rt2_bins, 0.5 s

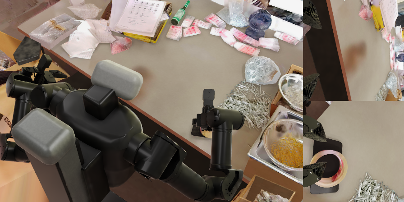R 475 -173 91, 46 26 -85, 50 -86 0, 45. L 272 440 162, 75 -33 -58, -39 -92 1, 92. Camera -513 -576 1517, 52 37 -77, 58 -82 0

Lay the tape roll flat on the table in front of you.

0 140 136 109 129 128 128 131 128 128 128 128 128 128 0
